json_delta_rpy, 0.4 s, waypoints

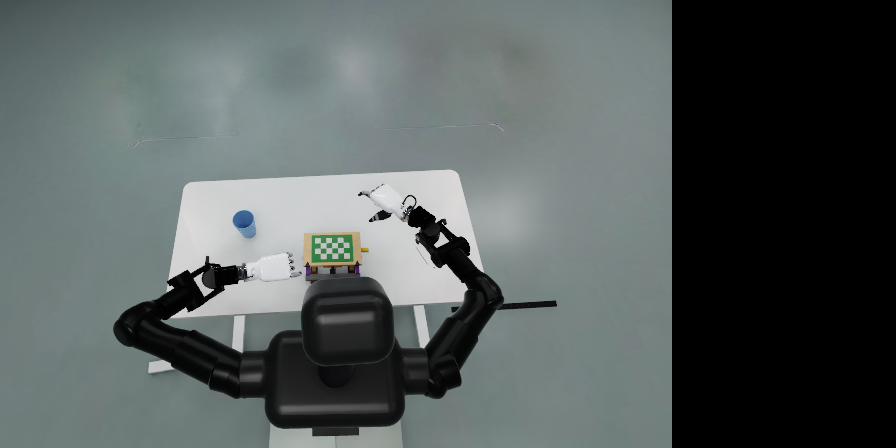R 540 -111 230, 1 75 -66, 82 38 44, 84, tips -45 103 189, -38 199 198, -49 123 148, -68 130 138, -88 137 128. L 319 145 183, 6 -34 -94, 3 -94 34, 62, tips 35 98 189, 37 192 199, 43 125 148, 65 130 140, 85 134 133. Camera -90 -7 1309, 47 0 -88, -1 -100 0

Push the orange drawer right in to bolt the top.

{"right": {"position": {"x": 3.1, "y": -1.0, "z": 5.5}, "rotation": {"roll": 0.3, "pitch": -0.8, "yaw": -0.4}, "grip": 0.94, "thumb": {"thumb_x": 0.0, "thumb_y": 0.6, "thumb_z": -0.1}, "index": {"index_x": -0.3, "index_y": -0.7, "index_z": 0.3}}, "left": {"position": {"x": -0.6, "y": -0.4, "z": 0.2}, "rotation": {"roll": 0.0, "pitch": 0.0, "yaw": -0.1}, "grip": 0.63, "thumb": {"thumb_x": 0.0, "thumb_y": -0.2, "thumb_z": 0.0}, "index": {"index_x": 0.0, "index_y": 0.2, "index_z": -0.1}}}
